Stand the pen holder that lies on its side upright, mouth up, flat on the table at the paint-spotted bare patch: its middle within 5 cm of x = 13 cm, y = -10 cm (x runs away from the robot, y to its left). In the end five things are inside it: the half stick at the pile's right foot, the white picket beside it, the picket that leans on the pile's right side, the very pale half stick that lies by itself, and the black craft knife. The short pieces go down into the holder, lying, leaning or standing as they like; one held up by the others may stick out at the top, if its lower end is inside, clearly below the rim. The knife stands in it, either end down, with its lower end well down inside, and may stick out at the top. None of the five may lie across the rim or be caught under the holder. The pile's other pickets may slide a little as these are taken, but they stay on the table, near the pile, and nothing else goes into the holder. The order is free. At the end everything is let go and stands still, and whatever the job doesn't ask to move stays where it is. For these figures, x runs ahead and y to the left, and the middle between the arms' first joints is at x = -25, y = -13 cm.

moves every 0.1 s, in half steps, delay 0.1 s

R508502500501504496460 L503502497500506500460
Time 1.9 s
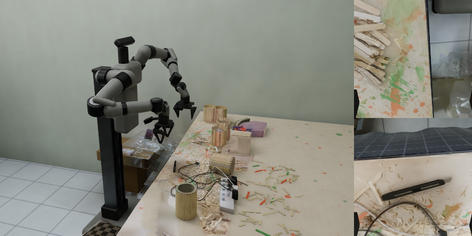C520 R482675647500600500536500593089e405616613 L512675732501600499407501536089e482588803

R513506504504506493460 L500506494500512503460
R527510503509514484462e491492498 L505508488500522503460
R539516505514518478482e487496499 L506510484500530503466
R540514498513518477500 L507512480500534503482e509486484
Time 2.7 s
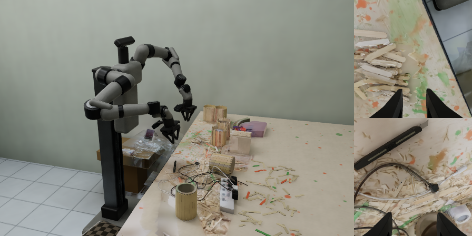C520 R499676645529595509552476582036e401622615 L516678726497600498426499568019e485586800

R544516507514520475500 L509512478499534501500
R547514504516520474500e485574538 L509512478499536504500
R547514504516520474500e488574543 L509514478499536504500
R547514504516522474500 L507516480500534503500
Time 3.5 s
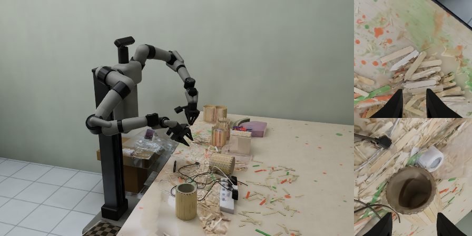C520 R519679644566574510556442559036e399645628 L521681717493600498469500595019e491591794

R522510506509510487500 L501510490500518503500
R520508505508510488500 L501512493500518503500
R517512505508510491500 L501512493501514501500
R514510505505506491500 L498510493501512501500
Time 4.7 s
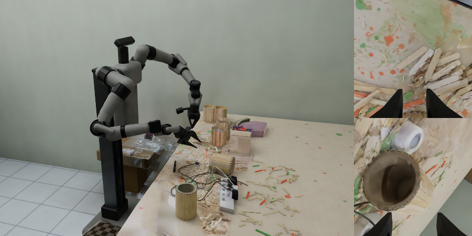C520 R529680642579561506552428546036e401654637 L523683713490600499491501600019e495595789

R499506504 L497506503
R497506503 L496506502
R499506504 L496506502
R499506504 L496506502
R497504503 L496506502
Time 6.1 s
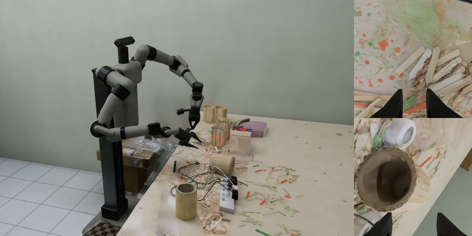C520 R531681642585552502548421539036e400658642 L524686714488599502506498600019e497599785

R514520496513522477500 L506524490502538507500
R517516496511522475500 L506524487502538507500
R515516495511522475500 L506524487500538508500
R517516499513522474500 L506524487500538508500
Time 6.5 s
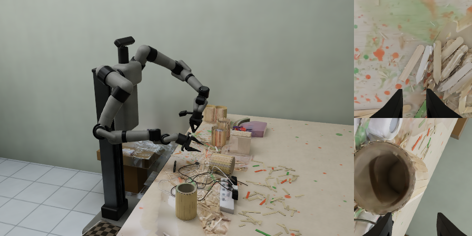C520 R534684641593536491537411526036e401664653 L526691713484598508533497594019e500605776

R517518496511522475500 L506524487502538507500
R517516496513522477500 L505524486502538507500
R517514493511522475500 L503524484500538508500
R517514496511522475500 L501526484499534507500
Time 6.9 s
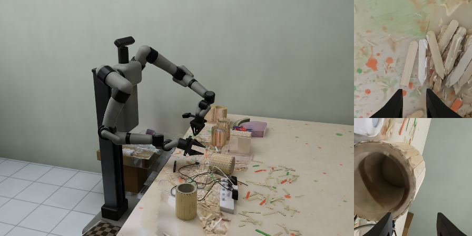C520 R537687639595520478523404514036e405669663 L529696713483597516558496581019e503612765

R518514498513522477500 L498528485498526509500
R514504499508514485500 L492518488496514507500
R511502499505508488500 L491516489499506504500
R510500495504510487500 L494514492e499502489
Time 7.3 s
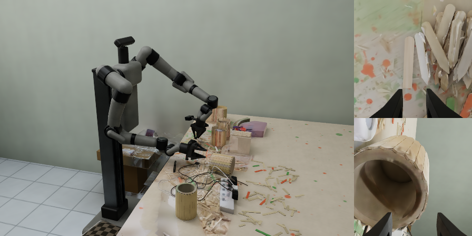C520 R539691639594509467511401505036e411671672 L530701711483597519570498571019e502618756

R510506498505510491500 L495514493e500500492
R511500497505508491500 L497510495
R511494497504506490500 L500508494
R508496497503504494500 L495504493
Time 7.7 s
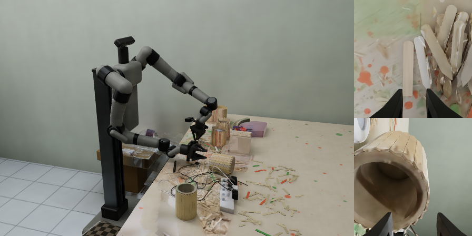C520 R540692638592504461505400502036e414671675 L529704711484597520572497570019e502619755

R508496497501504496500 L494508495
R508496497503504494500 L497508495
R508498497504504493500 L497510495e501492493
R508498497503504494500 L496506496e503484494
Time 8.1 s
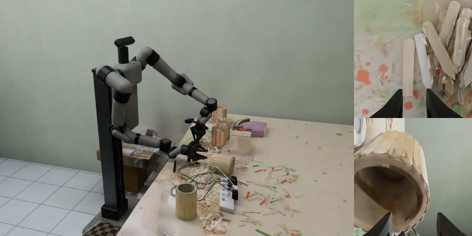C520 R540692639591501459502400501036e416671676 L529706711483597520571498570019e502620754

R505496497 L501498496
R504494496 L507490493
R504494496 L503494494
R504494496 L501496493
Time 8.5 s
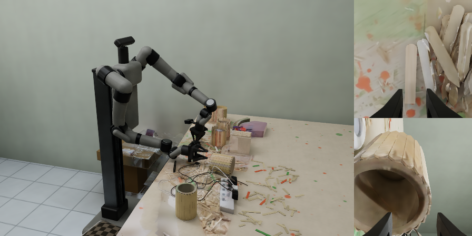C520 R541693639591500458500400500036e417671677 L529707711482596520571498570019e502619754

R503494497 L500496492
L500498497
L500498497
L500498497
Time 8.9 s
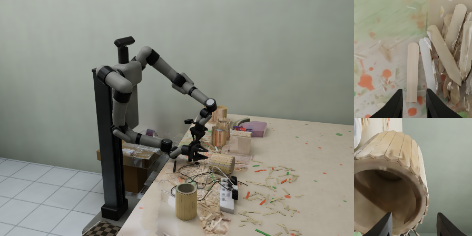C520 R541692638591500458500400500036e418671677 L529706711482596519571499570019e502619754

hold
hold
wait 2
R514494491500498500500 L500508497
R526486480500496500500 L500516492
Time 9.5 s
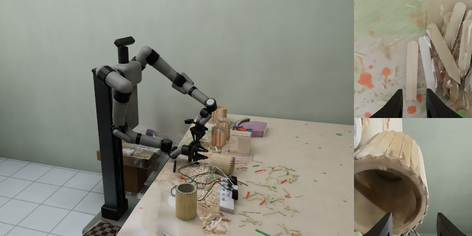C520 R541692638591500458500400500036e418671677 L529706711483597519571499570019e502619753

R534486477 L497522495
R539496484 L489528501
R536504489 L493524505e498502490
R532498488 L495518503e501492490
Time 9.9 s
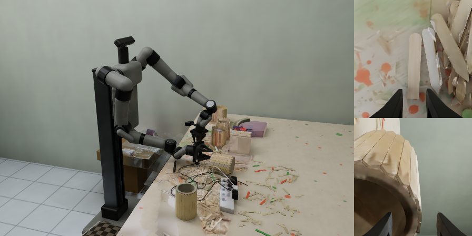C520 R548690634591500458500400500036e424669674 L529710709482597518571499571019e501622752

R524496492 L501510501
R517496496 L506506500
R507500501500498500465 L503506500500500500487
R503500500500498500465 L499504501500500500487e501492496
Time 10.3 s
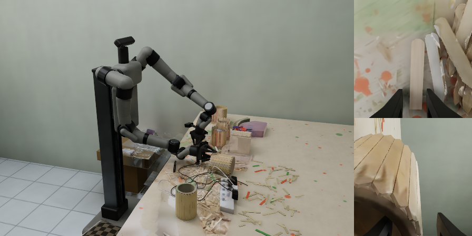C520 R552690632591500458500400500028e429668672 L529712709483597519571499570015e501621750

R500500500500498500480 L495504503e501490499
R500502500500500500485 L500502506501500501505
R499502501500500500485e500502508 L500500503499498501505
R499502501500500500485 L499502504500500500505
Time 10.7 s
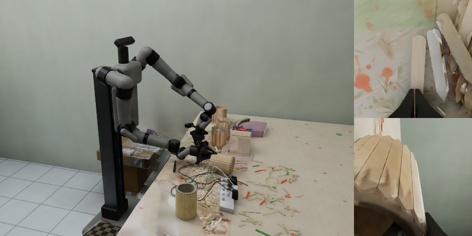C520 R552690632591500458500400499016e429668672 L529712709483597518571500571001e501621750

R500494503 L496500502501502501505
R500486503 L497494500
R499470501499498504490 L500482503
R497458503499496507490 L500474503e509456502
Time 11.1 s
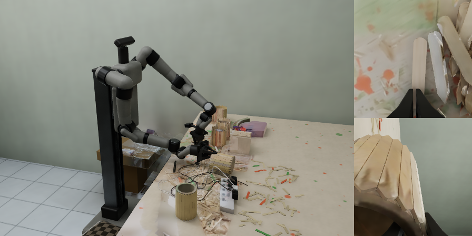C520 R552688631591500458500400498016e428668673 L528712709481597518571501570002e502620750

R492454509498492514490 L509456508500496494500e511438515
R488460513497488524490 L512440505495494493500
R487462515497486530490 L514430515497494492500
R485466516498486533490 L508426515497492492500
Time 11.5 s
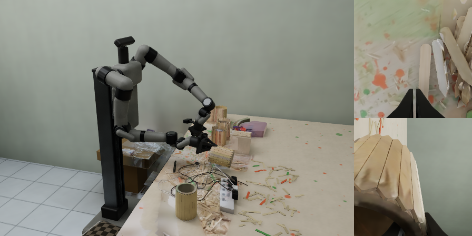C520 R552679633592512464512401499016e422669670 L526703709482597517570501571002e503610754

R485464516497486530490 L504430517497492492500
R485462516497486527490 L508432518497492492500
R488474511497490521490 L508450515497494495500
R492482506498494514490 L506468511498496496500
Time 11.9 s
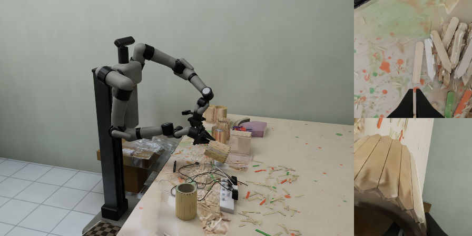C520 R549672637591531473533406501016e417669665 L526690712485598513567501575002e503598762

R497488503499496507490 L502486504e497476503
R500486500 L501496501e497484497
R501492499 L504494496
R501494499 L504494496
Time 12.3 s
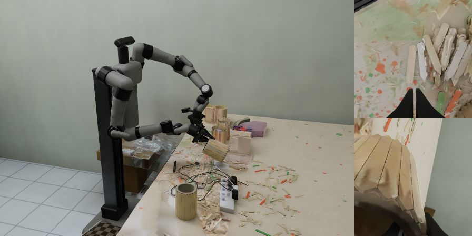C520 R548672638590536475538407502016e416668663 L526688714485598514566500575002e503594763

R501494499 L504496496
R501494499 L504496496
R500494500
R500496500
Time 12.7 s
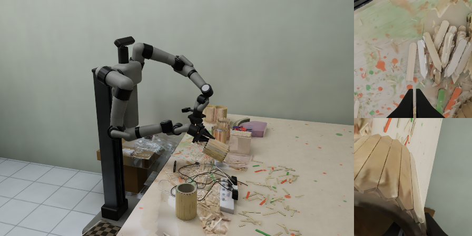C520 R548671638590536475538407503016e417668663 L526688714486598513566500575002e503594763

hold
hold
hold
L504530493503504503515
L506558484506510505515
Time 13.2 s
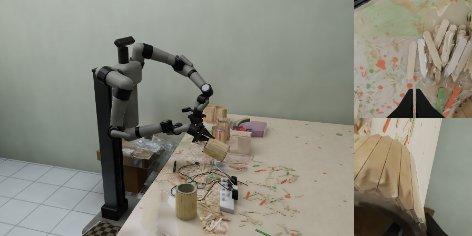C520 R548671638590536475538407503016e417668663 L528688713486598513565499576006e503595762

L494548489505508507508
L484552488503508508500
L498556490505508507500
L500560492505506507500
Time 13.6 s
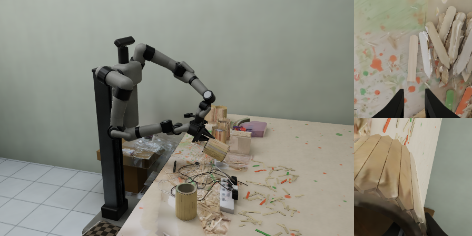C520 R548671638590536475538407503016e417668663 L530697710485597516569498572017e503603755

L484542491502506507500
L487532496e496512478
L495532503e495506479
L502528504
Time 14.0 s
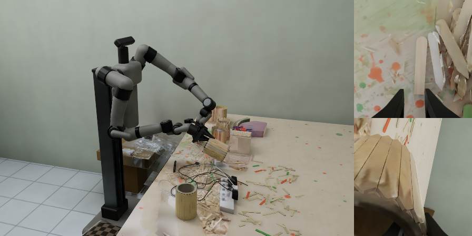C520 R548671638590536475538407503016e417668663 L528706709482597518571500571017e503610749

L500520497
L497520500
L495520503
L496516502
